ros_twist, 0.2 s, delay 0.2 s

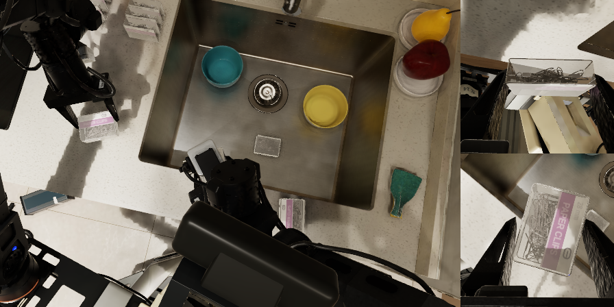R 286 89 301, 39 52 -76, 82 -58 2, 56. L 269 330 291, -41 -34 -85, 62 -78 1, 67. Camera 241 33 903, 14 7 -99, 45 -89 0

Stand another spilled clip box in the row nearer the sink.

right_twist: {linear: {x: -0.080, y: 0.115, z: -0.019}, angular: {x: 0.01, y: 0.02, z: 0.63}}
right_gripper: {position: 0.037}
left_twist: {linear: {x: 0.000, y: 0.000, z: 0.000}, angular: {x: 0.00, y: 0.00, z: 0.00}}
left_gripper: {position: 0.055}
